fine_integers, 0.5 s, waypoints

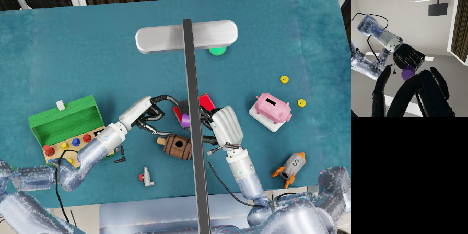R 329 -42 263, 29 94 -17, 64 -5 77, 31, tips -10 93 120, -24 120 144, -25 78 85, -39 80 71, -56 81 63. L 350 -2 220, -34 -92 19, 94 -32 10, 72, tips 37 80 134, 53 143 142, 40 78 77, 54 79 64, 69 81 54. Camera -60 29 1331, 35 -3 -94, -9 -100 0
32879,-4244,26321,-10488,-19797,-18457,3094,-1024,9301,11964,-2390,12000,14445,-2451,7798,8467,-3898,7993,7073,-5633,8071,6295,34998,-158,22020,13229,8252,-14870,7229,3731,7991,13354,5298,14318,14198,3996,7804,7694,5392,7892,6435,6914,8127,5372

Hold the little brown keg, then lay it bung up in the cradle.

32896,-4261,26295,-10492,-19815,-18450,0,-1026,9296,11973,-2391,12001,14446,-2449,7800,8463,-3898,7993,7073,-5633,8071,6295,34895,1805,11564,18325,12244,-11605,8131,3713,8044,13316,5295,14338,14197,3989,7808,7685,5392,7892,6435,6913,8127,5369
